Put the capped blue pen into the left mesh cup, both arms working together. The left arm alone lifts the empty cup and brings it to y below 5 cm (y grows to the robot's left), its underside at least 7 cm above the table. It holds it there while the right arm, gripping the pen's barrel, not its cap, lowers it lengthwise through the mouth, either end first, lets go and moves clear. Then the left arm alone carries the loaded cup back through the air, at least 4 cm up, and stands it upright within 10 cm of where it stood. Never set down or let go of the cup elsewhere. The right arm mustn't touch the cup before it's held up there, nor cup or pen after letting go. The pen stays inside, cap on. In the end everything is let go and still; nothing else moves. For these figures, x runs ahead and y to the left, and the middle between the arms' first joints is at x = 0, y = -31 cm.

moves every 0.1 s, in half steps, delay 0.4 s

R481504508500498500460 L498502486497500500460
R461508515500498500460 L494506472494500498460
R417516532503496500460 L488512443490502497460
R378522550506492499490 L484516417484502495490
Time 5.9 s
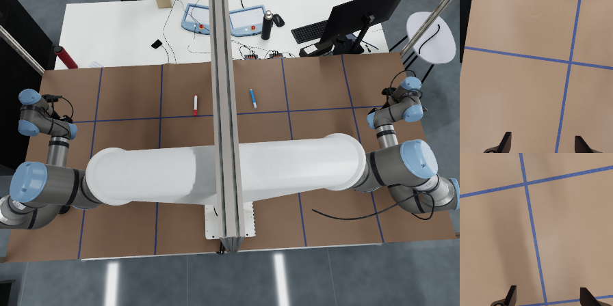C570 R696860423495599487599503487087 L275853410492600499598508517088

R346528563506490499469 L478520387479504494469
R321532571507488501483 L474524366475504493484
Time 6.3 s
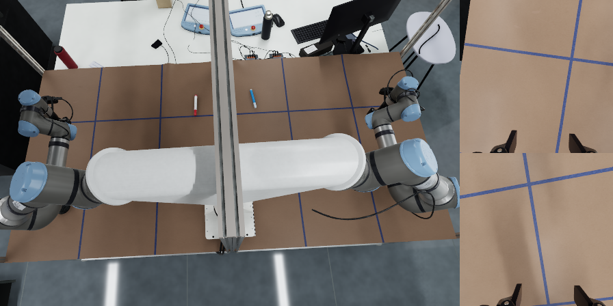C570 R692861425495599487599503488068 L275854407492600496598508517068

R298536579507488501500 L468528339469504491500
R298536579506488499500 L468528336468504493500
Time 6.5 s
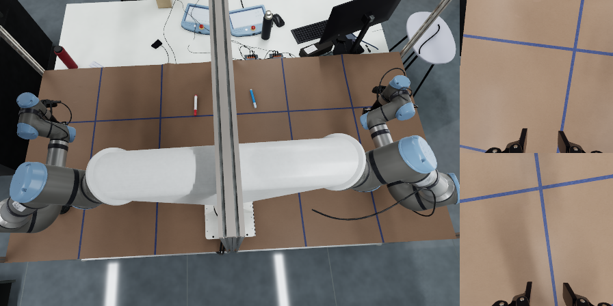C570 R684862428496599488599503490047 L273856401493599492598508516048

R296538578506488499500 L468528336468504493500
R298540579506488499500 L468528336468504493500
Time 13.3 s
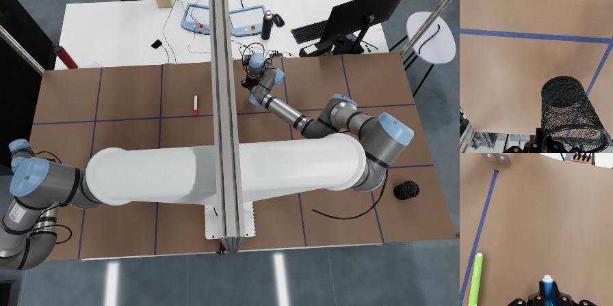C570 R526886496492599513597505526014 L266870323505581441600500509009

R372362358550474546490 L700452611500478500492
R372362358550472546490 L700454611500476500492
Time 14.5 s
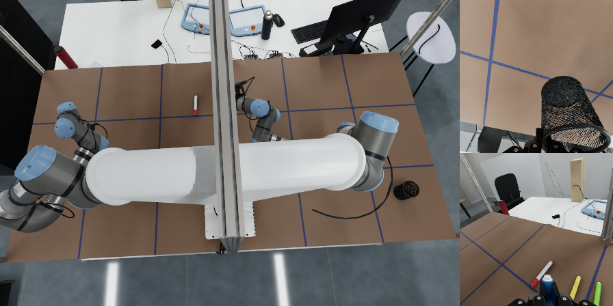C570 R481838448434555551571524566014 L335852363521581445593500537009

R372368361552474548490 L702452611500478500492
R361372370553472549490 L700454611500478500492
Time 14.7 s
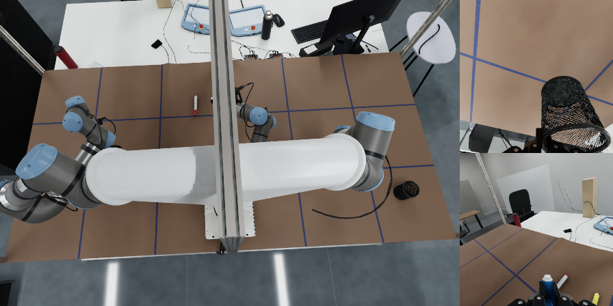C570 R472828438424539552563523574014 L350848372525581447591500542009

R352376378553472549490 L700454611498478499492
R339392401553472549490 L696454609498478499492
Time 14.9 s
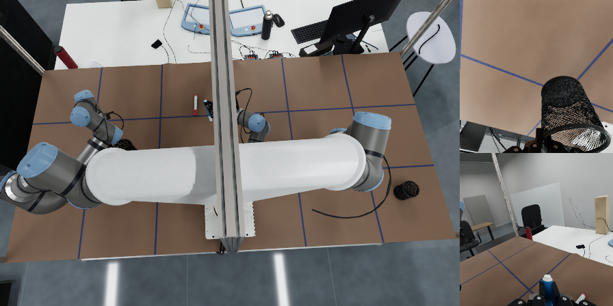C570 R466821432420529552558522578014 L359846377527581448589500545009

R329406424552474548490 L691456607498478499492
R347432453542478540490 L663462590500482500492
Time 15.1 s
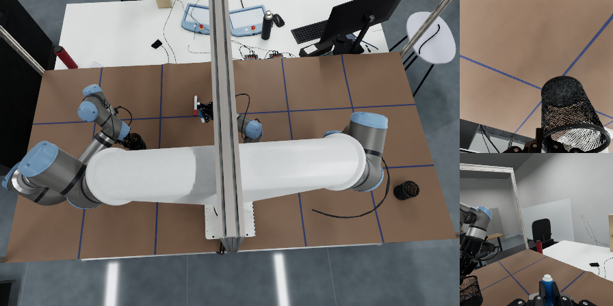C570 R458813424414516549551518584014 L371843384529581449587500550009

R367454476536482533490 L637468575500484500492
R409472488523488523490 L593478549500490500492
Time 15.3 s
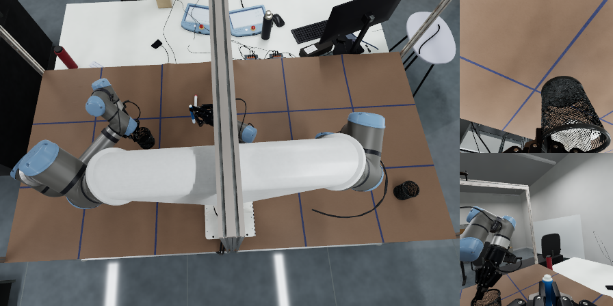C570 R449806416411501545545513589014 L383841391531581451584500554009

R442484493515492514490 L560486531500492500492
R468490498507496508490 L533494516
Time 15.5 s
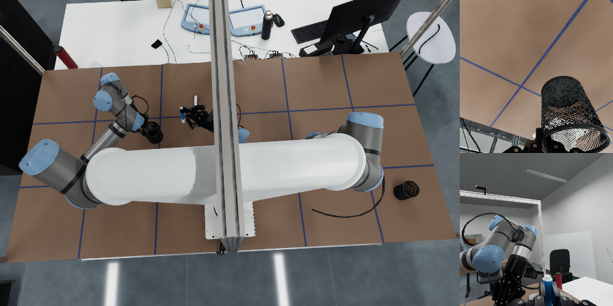C570 R439800412409488539538508592014 L394838397534581452582500557009

R486494499 L517498508
R491496498 L509500505
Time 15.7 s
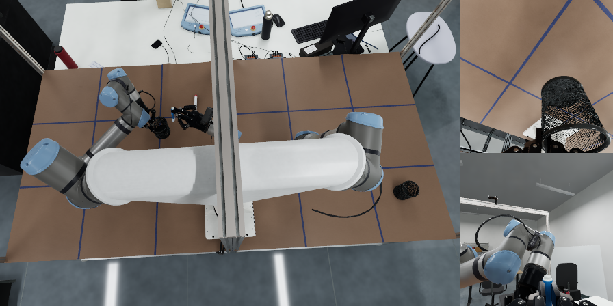C570 R429797410409477533534502594014 L404836403536581453579500561009

R496498499 L504500501
hold
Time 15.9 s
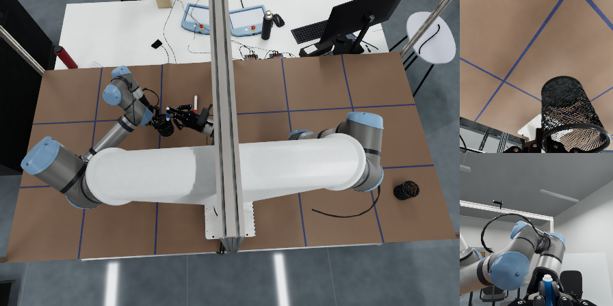C570 R427796409409474531532501595014 L407835404536581454579500562009

hold
hold
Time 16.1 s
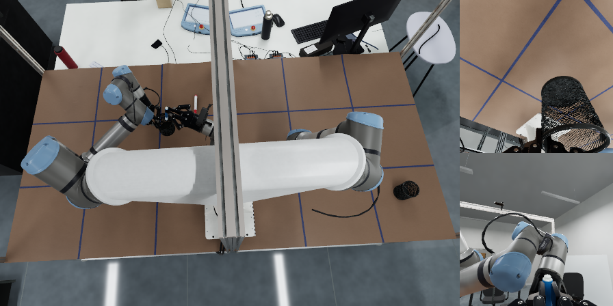C570 R426796410409473531532500595014 L408835405536581454578500562009

hold
hold
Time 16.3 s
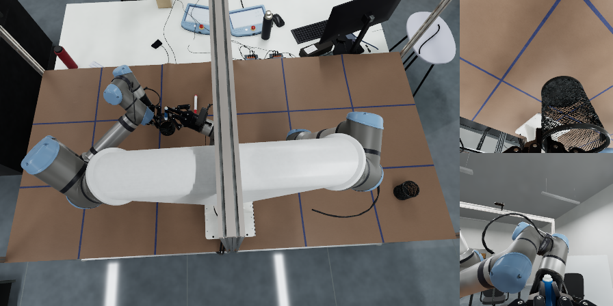C570 R425796409409473531532500595014 L408835405537581454578500562009

R497518500
R493538502
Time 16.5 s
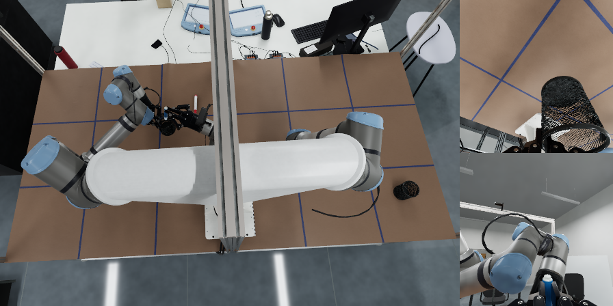C570 R425796409409472531532500595014 L408835405537581454578500562009

R488566503
R481588505
R478604506
R475614506
R475610506
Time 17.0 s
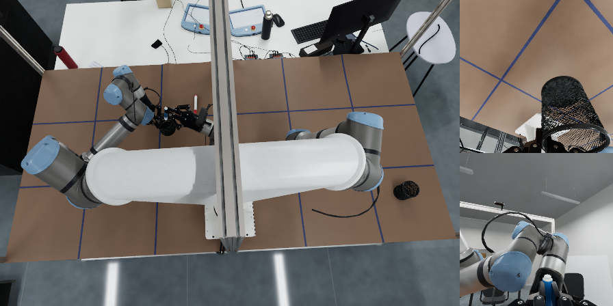C570 R425798410409473531532500595014 L408835405537581454578500562009

R478606506
R482588504
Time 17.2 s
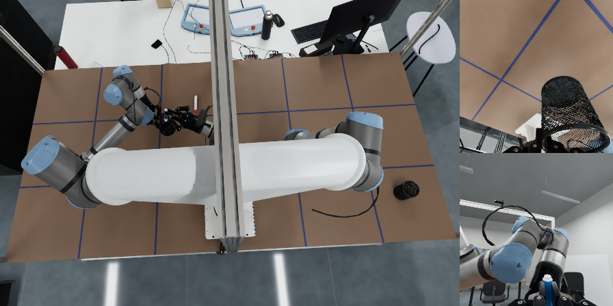C570 R424802410409473531532500595014 L408835405537581454578500562009

R486572502
R492550501500500500536
